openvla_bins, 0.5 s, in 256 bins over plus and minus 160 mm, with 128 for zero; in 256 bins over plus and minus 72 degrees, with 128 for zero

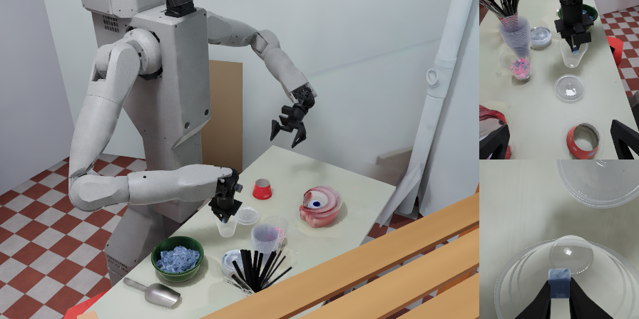R -55 218 1641, -5 71 70, 90 34 -27, 15. L 165 -69 1729, -47 83 -31, -84 -31 46, 89. Camera 1175, 0 -83 -56

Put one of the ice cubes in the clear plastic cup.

129 136 131 128 128 128 34 128 128 128 128 128 128 255
